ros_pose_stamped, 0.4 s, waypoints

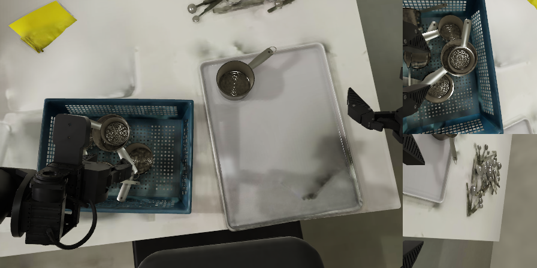R 378 -347 145, 79 20 -58, 25 -97 1, 108. L 274 199 130, 30 -3 -95, -27 -96 -6, 51. Camera 163 -6 862, 20 1 -98, -12 -99 -4
right_pose: {position: {x: 0.3781, y: -0.3474, z: 0.1454}, orientation: {x: -0.880, y: -0.114, z: -0.457, w: 0.055}}
right_gripper: {position: 0.1078}
left_pose: {position: {x: 0.2735, y: 0.1993, z: 0.1296}, orientation: {x: -0.978, y: 0.137, z: -0.154, w: 0.008}}
left_gripper: {position: 0.0509}

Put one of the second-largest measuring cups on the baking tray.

left_pose: {position: {x: 0.2402, y: 0.2863, z: 0.1314}, orientation: {x: -0.989, y: 0.029, z: -0.140, w: 0.032}}
left_gripper: {position: 0.0528}
